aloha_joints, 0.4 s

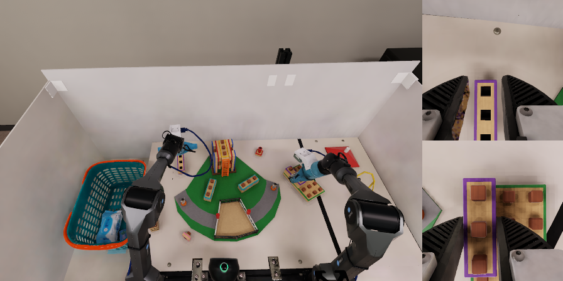R joints -13 101 -64 23 43 -52, 391 -298 52, 33 19 -93, 45 -89 -3, 31. L joints -12 118 -95 13 43 -24, 523 218 84, 50 5 -86, 10 -99 0, 33. Camera -80 70 905, 63 0 -78, -2 -100 -1
[-0.212, 2.065, -1.654, 0.227, 0.749, -0.427, 0.36, -0.224, 1.766, -1.116, 0.395, 0.742, -0.906, 0.34]

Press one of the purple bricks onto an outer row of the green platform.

[-0.212, 2.065, -1.654, 0.227, 0.748, -0.427, 0.37, -0.229, 1.793, -1.095, 0.437, 0.666, -0.988, 0.00]
